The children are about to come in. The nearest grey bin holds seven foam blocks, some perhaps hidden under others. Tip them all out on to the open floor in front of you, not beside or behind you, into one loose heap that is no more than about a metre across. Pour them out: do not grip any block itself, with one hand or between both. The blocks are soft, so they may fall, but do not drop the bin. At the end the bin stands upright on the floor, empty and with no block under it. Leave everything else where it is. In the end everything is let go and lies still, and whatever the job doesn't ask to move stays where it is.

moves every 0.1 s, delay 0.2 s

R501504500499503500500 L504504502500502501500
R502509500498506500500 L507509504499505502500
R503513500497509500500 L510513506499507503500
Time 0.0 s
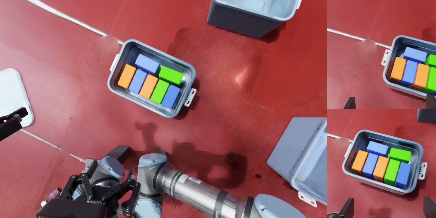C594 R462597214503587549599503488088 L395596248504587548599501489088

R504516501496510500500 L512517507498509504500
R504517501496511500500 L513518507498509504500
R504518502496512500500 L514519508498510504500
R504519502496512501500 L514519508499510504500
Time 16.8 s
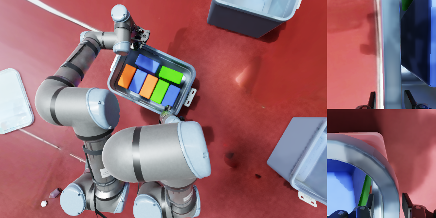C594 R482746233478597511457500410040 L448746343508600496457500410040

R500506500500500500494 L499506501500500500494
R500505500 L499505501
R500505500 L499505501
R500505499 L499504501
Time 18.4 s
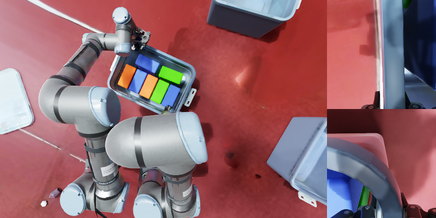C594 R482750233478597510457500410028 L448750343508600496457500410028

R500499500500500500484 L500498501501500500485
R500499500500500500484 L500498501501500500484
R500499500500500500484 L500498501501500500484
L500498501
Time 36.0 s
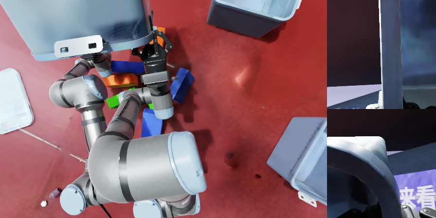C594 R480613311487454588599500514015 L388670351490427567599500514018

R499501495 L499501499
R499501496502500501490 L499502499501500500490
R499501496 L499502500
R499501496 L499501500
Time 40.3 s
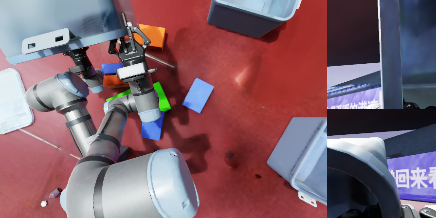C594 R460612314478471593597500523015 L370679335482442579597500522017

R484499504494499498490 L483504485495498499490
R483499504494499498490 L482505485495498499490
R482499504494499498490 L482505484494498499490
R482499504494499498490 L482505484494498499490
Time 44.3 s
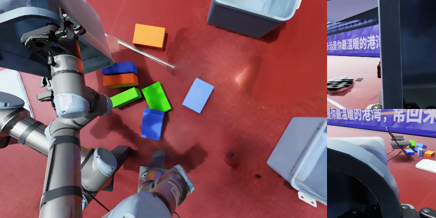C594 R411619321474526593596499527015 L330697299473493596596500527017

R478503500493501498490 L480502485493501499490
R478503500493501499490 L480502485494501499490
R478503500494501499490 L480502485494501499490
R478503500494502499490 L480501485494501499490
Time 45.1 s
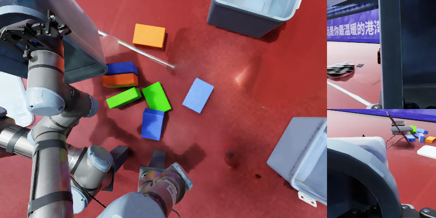C594 R400621321476537590597500525015 L321699291475505597597499525017

R484503500495501499490 L484500488495501500490
R484504499495501499490 L484500488495501500490
R482505499494502498490 L482501487494501499490
R481506499494502498490 L481501486494501499490
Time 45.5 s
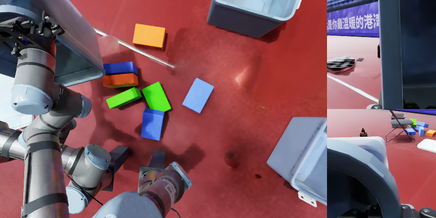C594 R395622321477541588597500525015 L317699288476509597597499524017

R480506499494502498490 L480501485494501499490
R480506499493502498490 L479501485494501499490
R485505500495501499490 L484500488495501500490
R485505499495502499490 L484500488495501500490
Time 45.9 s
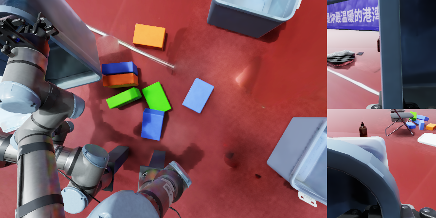C594 R390624321479546586597500524015 L313700285477515596597499523018

R485506499495502499490 L484500488495501500490
R483506499494502499490 L482501486494502499490
R482507499494502498490 L481501485494502499490
R481508499493502498490 L480501485494502499490
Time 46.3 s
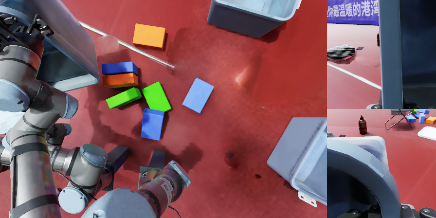C594 R386626321481550584597500522015 L309701282478519596597499522018

R481508498493502498490 L480501484494502499490
R481509498493502498490 L480501484493502499490
R482509498493502498490 L480501484493502499490
R482510498493502499490 L480501484493502499490
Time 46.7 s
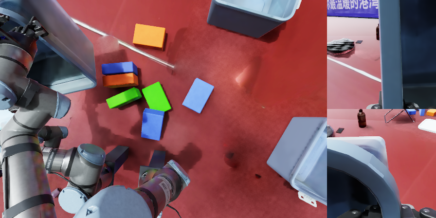C594 R381628320482555581598500521015 L305702278480525595598499521017

R482510498493502499490 L480501484493502500490
R482510498493503499490 L480501483493502500490
R482510497493503499490 L480501483493502500490
R482511497493503498490 L480501483493502500490
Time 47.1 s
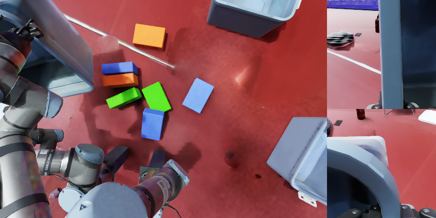C594 R377631320484560578598500520015 L301703275482531593598499519017

R483512497492503498490 L480501483493502499490
R483513497492503498490 L480501483492502499490
R484513497492502498490 L480501483492502499490
R484514496492502499490 L480501482492502500490
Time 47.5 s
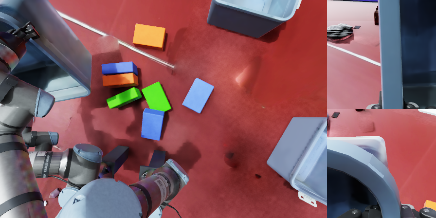C594 R372634319487565575598500517015 L296704271484537592598499517017

R484514496492502499490 L481502482492502500490
R485515496492503499490 L481502482492502500490
R485516496492503499490 L481502482492503500490
R486517495491503498490 L481502482491503500490
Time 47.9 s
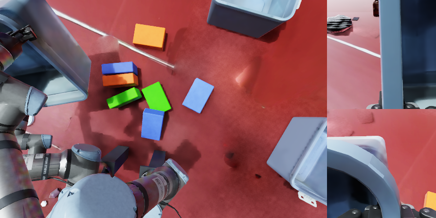C594 R368637318489570570599500516015 L292705267486543589599499516017

R486517495491503498490 L481502482491503500490
R486518495491503498490 L481502481491503500490
R486518495491503499490 L481502481491503500490
R487519495491503499490 L482502481491503500490
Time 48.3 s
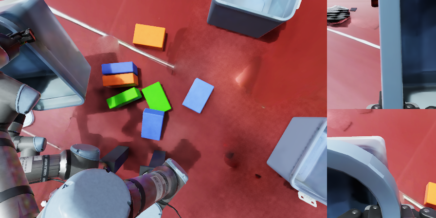C594 R365641317491575565599500513015 L288706262489550586599499513017

R488520495491503499490 L483502481491503500490
R489520494491503499490 L483502482491502500490
R490521494491503499490 L484502482491502500490
R490521494491503499490 L484502482491502500490
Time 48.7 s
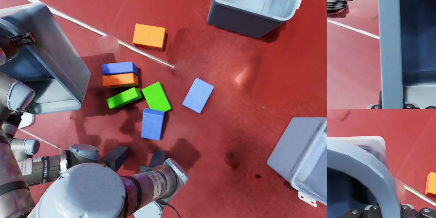C594 R362646316493580559599500511015 L284708258492557582599499511017

R490522494491503499490 L484502482491503500490
R491522494491503499490 L484501482491503500490
R492522493491502499490 L485501483491503500490
R493523493491502499490 L486501483492503501490
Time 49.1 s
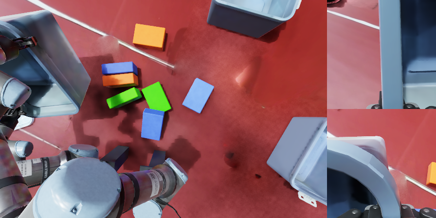C594 R359652314495584553600500509015 L281709254494563577600499509017

R494523493490502499490 L486501484492503501490
R495524493490502499490 L487501484492503501490
R495524493490503499490 L487501484492502501490
R495524493491503499490 L487501484492502501490
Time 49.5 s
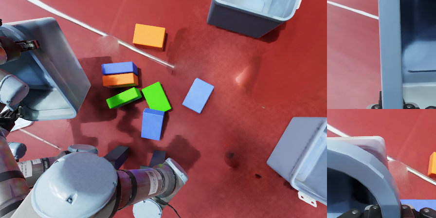C594 R357657313497588547600500507015 L278710249496569573600499507017

R496524493491503499490 L488501485492502501490
R496524493491502499490 L488501485492502501490
R497525493491502499490 L489501486492502501490
R497525493491502499490 L489501486492502501490
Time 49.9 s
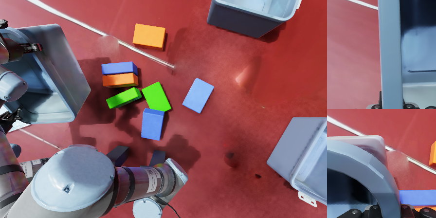C594 R356663311498592540600500505015 L276712246497574568600499505017

R497525493491502499490 L489501486492502501490
R498519494493502500490 L491500489494502501490
R498519494493502500490 L491500490494502501490
R499520494493502500490 L491500490494502501490
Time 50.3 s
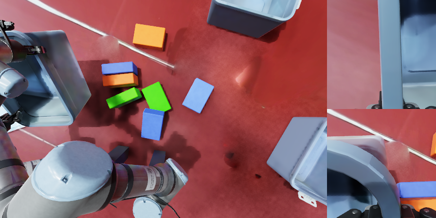C594 R355668310499594534600500503015 L274713242499578562600499504017

R499521494493502500490 L491500489493502501490
R499523493493502499490 L491500489493502501490
R499524493492501499490 L491500488492502501490
R499524493492501499490 L491501488492502501490
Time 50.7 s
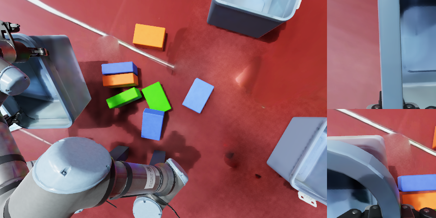C594 R354673308499596528600500502015 L272714239500581558600499502017

R499524493492501499490 L492501488492502501490
R499525493492502500490 L492500489493502501490
R499525493492502500490 L492500489493501501490
R500525493492502500490 L492500489493501501490
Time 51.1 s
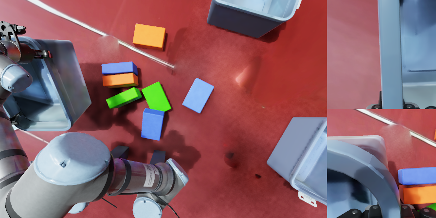C594 R354679307500598522600500501015 L271715236501585552600499501017

R500525492492502500490 L492500489493501501490
R500525492492501499490 L492500490493502501490
R500519494493501499490 L493499493494501501490
R500519494493501499490 L494499493494501501490
